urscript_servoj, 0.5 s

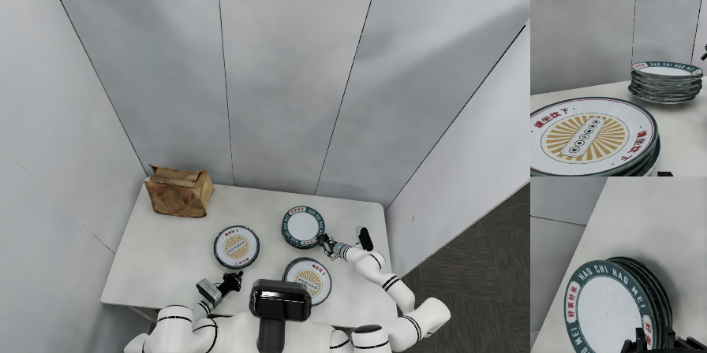R joints 24 77 -123 -94 -123 -41 271, 426 -186 120, 50 37 -78, -63 -46 -63, 25. L joints 14 -108 134 55 -1 42 -13, 287 136 36, 76 -55 -35, -58 -81 0, 0. Camera -94 24 1387, 54 3 -84, 8 -100 2
servoj([0.4104, 1.3514, -2.1444, -1.6479, -2.1432, -0.7242, 4.7314]) # right
rq_move(153) # right
servoj([0.2408, -1.8927, 2.3409, 0.9646, -0.0138, 0.7260, -0.2332]) # left
rq_move(255) # left

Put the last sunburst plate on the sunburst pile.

servoj([0.4212, 1.3888, -2.1525, -1.7191, -2.2417, -0.7810, 4.8266]) # right
rq_move(196) # right
